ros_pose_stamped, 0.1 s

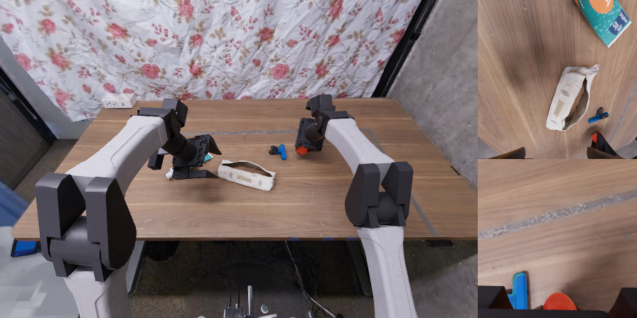R 618 -204 42, 62 3 -78, -18 -97 -18, 37. L 458 97 140, 27 -36 -89, 94 -9 32, 74. Camera 17 30 634, 68 0 -73, -1 -100 -1
right_pose: {position: {x: 0.6175, y: -0.2045, z: 0.0420}, orientation: {x: -0.937, y: 0.116, z: -0.324, w: 0.059}}
right_gripper: {position: 0.0372}
left_pose: {position: {x: 0.4582, y: 0.0975, z: 0.1403}, orientation: {x: 0.737, y: 0.635, z: -0.014, w: 0.231}}
left_gripper: {position: 0.0740}

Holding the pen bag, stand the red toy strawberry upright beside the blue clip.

right_pose: {position: {x: 0.6156, y: -0.2054, z: 0.0269}, orientation: {x: -0.941, y: 0.114, z: -0.312, w: 0.059}}
right_gripper: {position: 0.0202}
left_pose: {position: {x: 0.4657, y: 0.0971, z: 0.1695}, orientation: {x: 0.730, y: 0.627, z: 0.005, w: 0.274}}
